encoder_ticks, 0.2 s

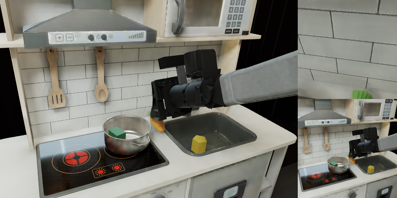R joints -3 98 67 6 -11 -5, 497 5 113, 90 15 -42, 17 -99 -1, 49. Camera -21 300 421, 82 -40 -41, -42 -90 5
2016,3162,2807,2115,1919,1992,49

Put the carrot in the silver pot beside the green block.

2012,3218,2809,2176,1915,1991,49
